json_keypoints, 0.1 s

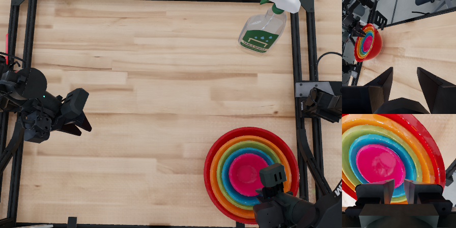R -256 -271 111, 19 37 -91, -92 -26 -29, 17. L -105 180 223, -42 -63 -65, -20 76 -62, 36. Camera -193 -28 929, 18 0 -98, 2 -100 1
{"right": {"points": [-278.2, -315.1, 220.2, -238.7, -266.5, 116.2, -272.7, -276.0, 105.4]}, "left": {"points": [-54.6, 256.4, 301.4, -110.4, 201.8, 206.1, -99.3, 159.0, 240.6]}}

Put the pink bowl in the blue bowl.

{"right": {"points": [-260.0, -328.9, 261.6, -215.0, -279.0, 159.3, -259.2, -291.4, 145.1]}, "left": {"points": [-54.5, 256.3, 301.5, -110.4, 201.7, 206.2, -99.3, 159.0, 240.5]}}
